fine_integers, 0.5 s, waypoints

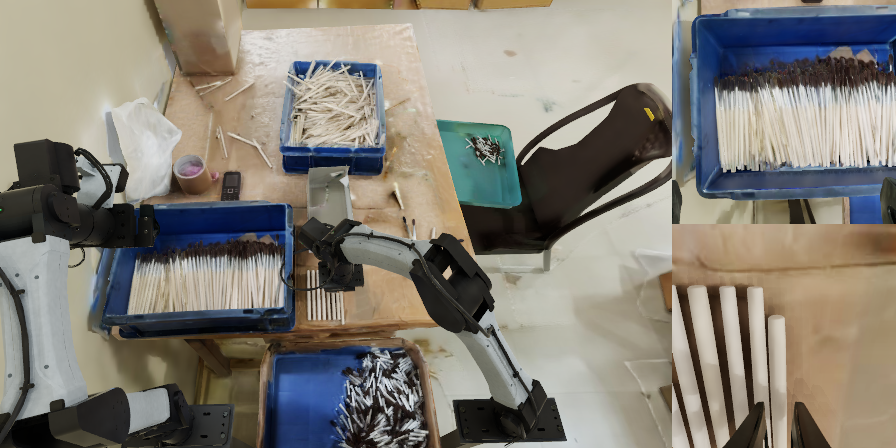R 305 0 24, 5 -1 -100, 4 -100 1, 15. L 270 376 355, 48 0 -88, 2 -100 1, 98. Camera -112 26 950, 55 -2 -84, -2 -100 1
30511,-6,2400,31266,575,720,1487,27032,37639,35473,30377,325,7738,9820

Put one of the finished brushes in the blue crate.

30773,157,2575,31332,548,773,2059,27032,37632,35476,30373,324,7739,9820
